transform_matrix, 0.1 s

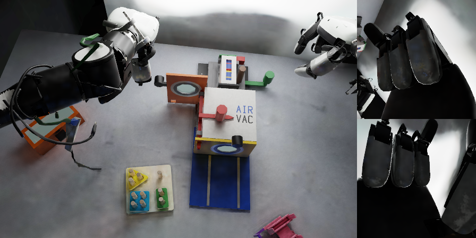R 635 -169 130, -10 86 -50, -99 -12 0, 39, tips 46 104 69, 49 38 74, 28 75 5, 41 72 -10, 52 72 -28. L 519 173 165, 7 -48 -87, 99 13 0, 34, tips 35 -101 74, 37 -40 76, 22 -73 10, 36 -72 -4, 50 -71 -18. Camera 163 20 731, 40 9 -91, 21 -98 0
right matrix: 0.056 -0.993 -0.102 0.635 -0.499 -0.116 0.859 -0.169 -0.865 0.003 -0.502 0.130; gripper: 0.039; thumb: 0.046 0.104 0.069; index: 0.049 0.038 0.074; middle: 0.028 0.075 0.005; ring: 0.041 0.072 -0.010; little: 0.052 0.072 -0.028
left matrix: -0.113 0.991 0.067 0.519 0.865 0.131 -0.484 0.173 -0.489 0.003 -0.872 0.165; gripper: 0.034; thumb: 0.035 -0.101 0.074; index: 0.037 -0.040 0.076; middle: 0.022 -0.073 0.010; ring: 0.036 -0.072 -0.004; little: 0.050 -0.071 -0.018

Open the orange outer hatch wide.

right matrix: 0.056 -0.993 -0.103 0.635 -0.499 -0.117 0.859 -0.169 -0.865 0.003 -0.502 0.130; gripper: 0.045; index: 0.049 0.039 0.074
left matrix: -0.115 0.991 0.068 0.519 0.865 0.134 -0.483 0.174 -0.488 0.003 -0.873 0.165; gripper: 0.040; index: 0.037 -0.041 0.076
